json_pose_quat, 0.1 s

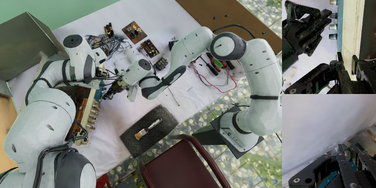R 526 160 36, 13 72 -68, -64 59 50, 18. L 598 144 140, -1 0 -100, 68 73 0, 18. Camera 177 127 972, 26 -16 -95, -53 -85 0
{"right": {"position": [0.526, 0.160, 0.036], "rotation": [0.191, -0.289, 0.871, 0.349], "gripper": 0.018}, "left": {"position": [0.598, 0.144, 0.140], "rotation": [0.003, -0.364, -0.931, 0.001], "gripper": 0.018}}

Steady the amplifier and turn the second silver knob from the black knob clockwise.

{"right": {"position": [0.528, 0.159, 0.038], "rotation": [0.194, -0.290, 0.870, 0.350], "gripper": 0.029}, "left": {"position": [0.599, 0.145, 0.138], "rotation": [0.003, -0.365, -0.931, 0.000], "gripper": 0.000}}
